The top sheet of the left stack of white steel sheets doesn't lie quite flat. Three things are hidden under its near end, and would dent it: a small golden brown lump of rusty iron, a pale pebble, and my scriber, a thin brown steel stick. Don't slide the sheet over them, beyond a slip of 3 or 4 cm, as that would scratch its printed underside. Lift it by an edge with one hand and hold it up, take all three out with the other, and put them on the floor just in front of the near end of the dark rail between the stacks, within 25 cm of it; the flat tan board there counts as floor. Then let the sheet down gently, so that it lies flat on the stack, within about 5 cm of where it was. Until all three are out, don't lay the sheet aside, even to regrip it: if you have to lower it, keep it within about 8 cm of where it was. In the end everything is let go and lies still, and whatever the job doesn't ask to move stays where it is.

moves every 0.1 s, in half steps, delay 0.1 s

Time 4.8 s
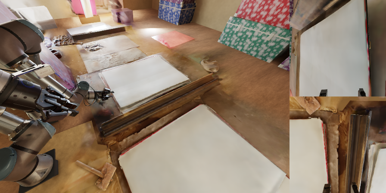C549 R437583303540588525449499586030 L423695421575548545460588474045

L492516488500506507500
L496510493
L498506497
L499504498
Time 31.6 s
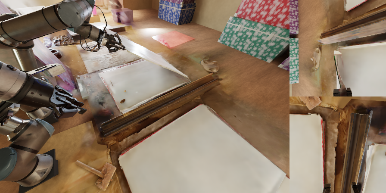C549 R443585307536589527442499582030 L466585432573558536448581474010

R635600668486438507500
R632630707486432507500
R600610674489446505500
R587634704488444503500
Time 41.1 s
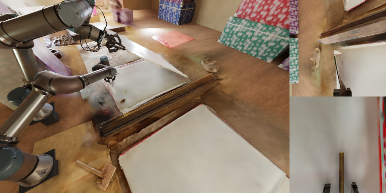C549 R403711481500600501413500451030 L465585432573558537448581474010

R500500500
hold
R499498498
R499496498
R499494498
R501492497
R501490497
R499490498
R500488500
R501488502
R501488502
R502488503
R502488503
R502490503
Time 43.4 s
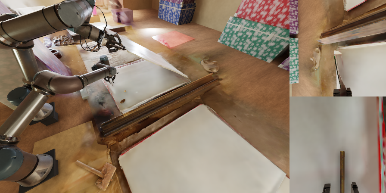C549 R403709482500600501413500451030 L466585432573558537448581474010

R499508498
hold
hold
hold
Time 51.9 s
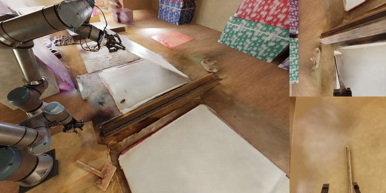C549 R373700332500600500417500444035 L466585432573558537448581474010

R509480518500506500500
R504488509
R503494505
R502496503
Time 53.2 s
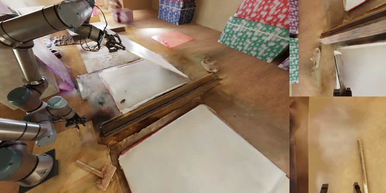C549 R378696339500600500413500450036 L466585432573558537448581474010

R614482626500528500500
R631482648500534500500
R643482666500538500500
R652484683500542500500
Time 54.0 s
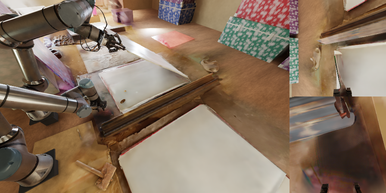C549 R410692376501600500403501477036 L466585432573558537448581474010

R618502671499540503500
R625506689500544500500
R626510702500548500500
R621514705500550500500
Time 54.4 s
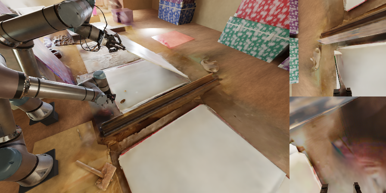C549 R427691400500600500400500496036 L466585432573558537448581474010

R613518701500550500500
R601522692500550500500
R587526680501548502500
R574530667499546503500
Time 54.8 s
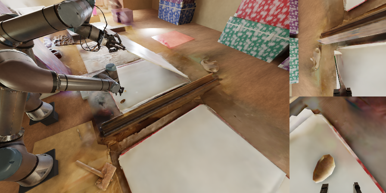C549 R439692421501600500401501515036 L466585432573558537448581474010

R561530651499544503500
R550532634498540501500
R539530618498536501500
R529530598500532500500
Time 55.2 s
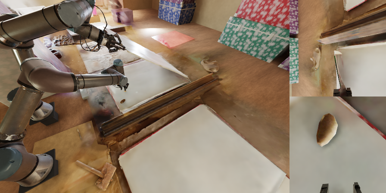C549 R447695440500600500405500533036 L466585432573558537448581474010

R521526579500528500500
R515524562500522500500
R510518544500516500500
R506514527498510501500
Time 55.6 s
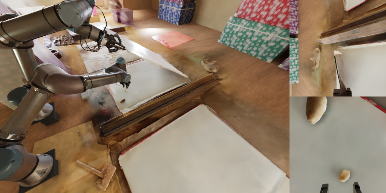C549 R451698452500600500410500545036 L466585432573558537448581474010

R503512515
R502510506
R499508503
R500508500
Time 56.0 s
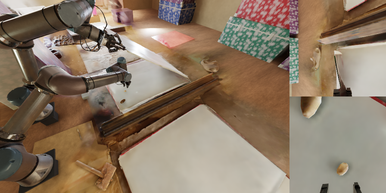C549 R451698453500600500412500547036 L466585432573558537448581474010

R499506498
R499506498
hold
hold
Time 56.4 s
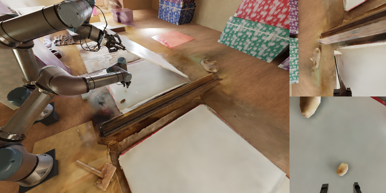C549 R451699453500600500412500547036 L466585432573558537448581474010

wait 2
R499502498500504500500
R498508497502516499500
R496516493502532499500
R492526488502552499500
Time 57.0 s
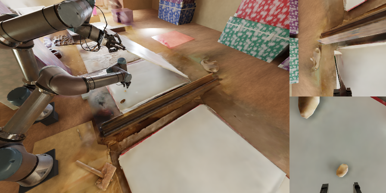C549 R451701453500600500413500550036 L466585432573558537448581474010

R490532485502568499500
R488536482500580500500
R485540481500586500500
R487540480500584500500
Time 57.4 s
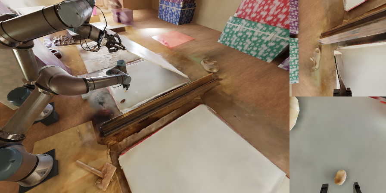C549 R449706451500600500431500572036 L466585432573558537448581474010

R488534482500574500500
R491524487502558499500
R494514492502538499500
R498504497502522499500
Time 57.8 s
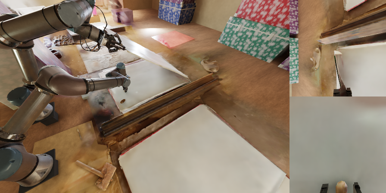C549 R447710449500600499455500589036 L466585432573558537448581474010

R500500500502512499500
R501496502
R503494501
R503494501
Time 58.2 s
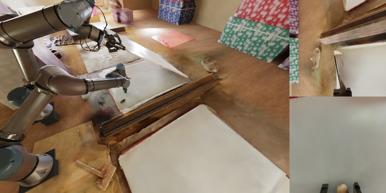C549 R447711448500600500460500591036 L466585432573558537448581474010

R501494502
R503496501
hold
hold
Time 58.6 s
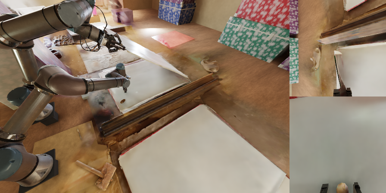C549 R447710449500600500460500592036 L466585432573558537448581474010

hold
hold
R498500501500500500464
R497500499500500500464
R497500499500500500464
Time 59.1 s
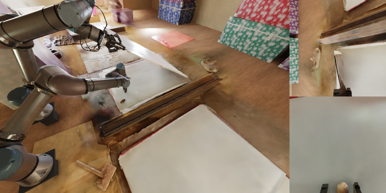C549 R448710448500600500460500591036 L466585432573558537448581474010

hold
R498476501500500500480
R500452500500500500485
R482426469498486501485
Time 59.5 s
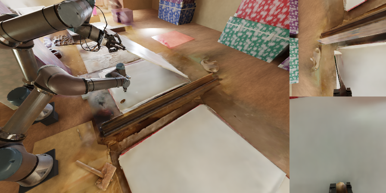C549 R448709448500600500460500591015 L466585432573558537448581474010

R464406435498472501485
R465422437498472501490
R473446448500478500490
R484468468500488500490
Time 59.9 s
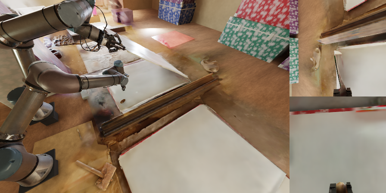C549 R444699443500600500451500587015 L466585432573558537448581474010

R493484483500494500490
R496494491
R499498496
hold
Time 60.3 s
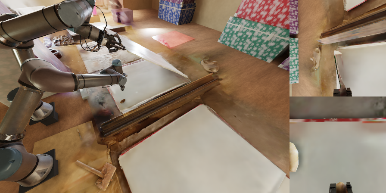C549 R443697441500600500449500586015 L466585432573558537448581474010

hold
R501502497
R499504491500494500490
R494506480500488500490
R490510466500480500490
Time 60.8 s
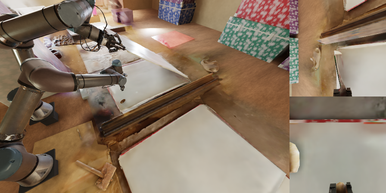C549 R443697440500600500448500586015 L466585432573558537448581474010

R483514449500470500490
R478518433500462500490
R471520416500452500490
R463522400500446500490
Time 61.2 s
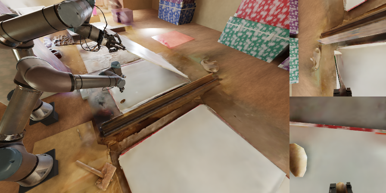C549 R441699433500600500437500578015 L466585432573558537448581474010

R453524385502438499490
R443526370502432499490
R431528356502428499490
R422528345500424500490
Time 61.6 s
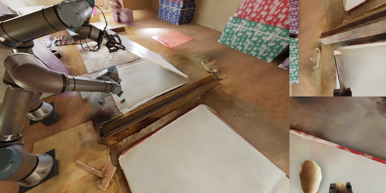C549 R436701421500600500421500562015 L466585432573558537448581474010

R410526334500420500490
R400526326500418500490
R391524320500416500490
R383520316500414500490
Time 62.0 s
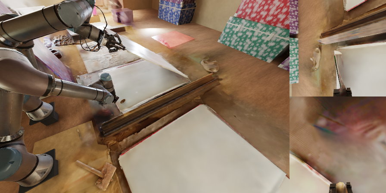C549 R426704402500600500406500533015 L466585432573558537448581474010

R377518313499414498490
R372514314499416498490
R367512317499418498490
R366508322500420500490
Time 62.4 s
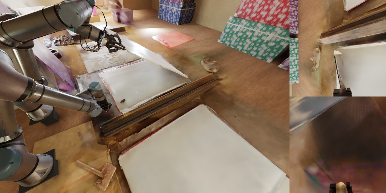C549 R411707380500600500400500498015 L466585432573558537448581474010

R367506331500424500490
R371502341500430500490
R377500354500434500490
R386500367500442500490
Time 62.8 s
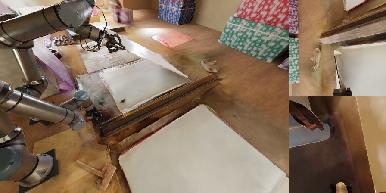C549 R393707357500600500407500463015 L466585432573558537448581474010

R400498384500448500490
R413498401498456501490
R429498422498466501490
R449498445500474500490
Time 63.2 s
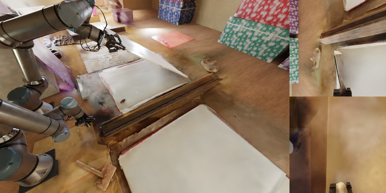C549 R382707343500600500417500444015 L466585432573558537448581474010

R468500466500484500490
R482500481500490500490
R492500491
R497500495
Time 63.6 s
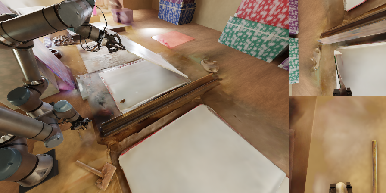C549 R378707339500600500421500439015 L466585432573558537448581474010

hold
hold
hold
hold
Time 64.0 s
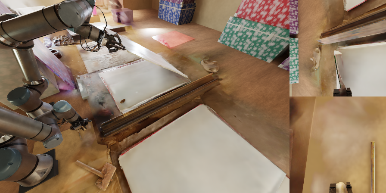C549 R378707338500600500421500438015 L466585432573558537448581474010

R505502489
R510502479
R512502468
R515502461
R513500465
R515504464
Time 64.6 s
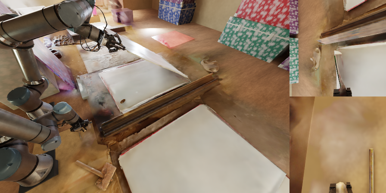C549 R379707335500600500421500438015 L466585432573558537448581474010

R515510464
R515514461
R513516462
R510516472
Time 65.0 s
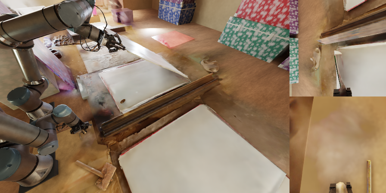C549 R381708331500600500421500438015 L466585432573558537448581474010

R507514481
R502510489500500500515
R501506494500500500515
R501504497500500500515
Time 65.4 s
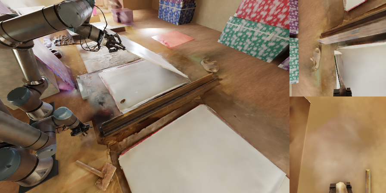C549 R382709328500600500421500438015 L466585432573558537448581474010

R499502498500500500515
R499476498500502500506
R499452498
R522424529500514500535
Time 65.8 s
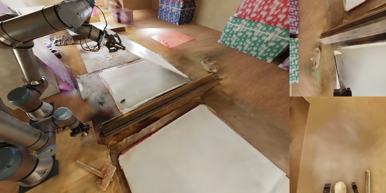C549 R382709328500600500421500438030 L466585432573558537448581474010

R544406560500528500535
R566394588500540500535
R578386607500550500534
R562408586500540500519
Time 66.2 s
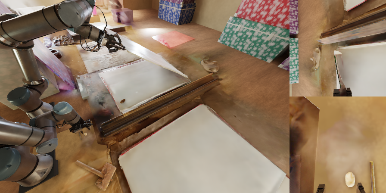C549 R387698335500600500414500448061 L466585432573558537448581474010

R565406591500542500500
R567404595500544500500
R555424576500534500500
R539444556500526500500
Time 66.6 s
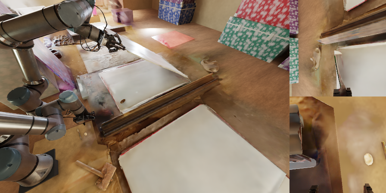C549 R394689344500600500407500462065 L466585432573558537448581474010

R522466533500514500500
R511480517500508500500
R504490509
R502494506
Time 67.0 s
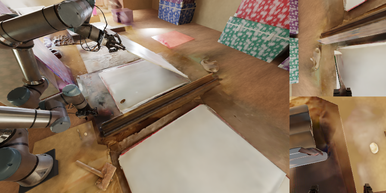C549 R398684349499600500405499470065 L466585432573558537448581474010

R501496504
hold
hold
hold
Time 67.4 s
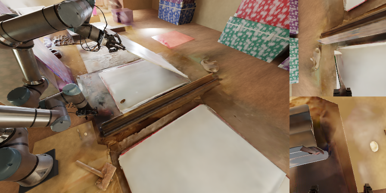C549 R398683350500600500404500471065 L466585432573558537448581474010

R505500504500502500500
R522498522500508500500
R549496549500518500500
R578496582500530500500
R608498616500542500500
R633504647500554500500
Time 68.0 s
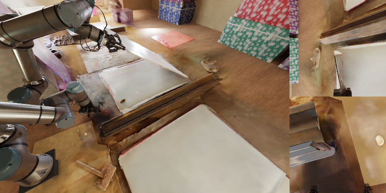C549 R403682355500600500403500477065 L466585432573558537448581474010

R651514674500562500500
R660526692500570500500
R662540705500574500500
R624538658500558500500
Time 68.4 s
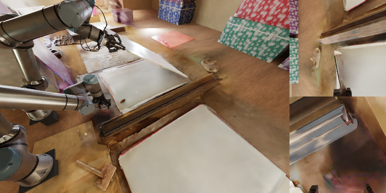C549 R421683375500600500400500501065 L466585432573558537448581474010

R617548660500558500500
R609560658498558501500
R607570662498560501500
R600578659498560501500
